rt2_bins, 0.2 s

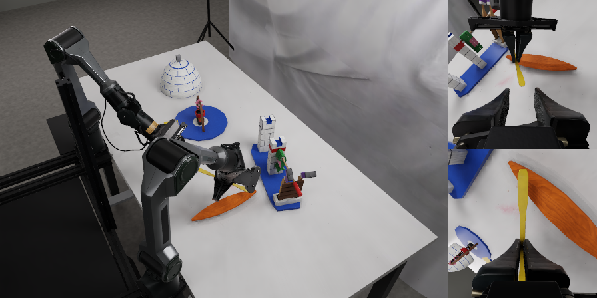R 295 -98 87, 17 48 -86, -74 -51 -43, 6. L 214 -3 134, 50 -61 -61, -87 -38 -32, 34. Camera -127 -825 1009, 36 63 -69, 86 -50 0

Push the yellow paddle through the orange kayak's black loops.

0 125 141 132 137 132 121 255 130 141 131 133 112 128 169
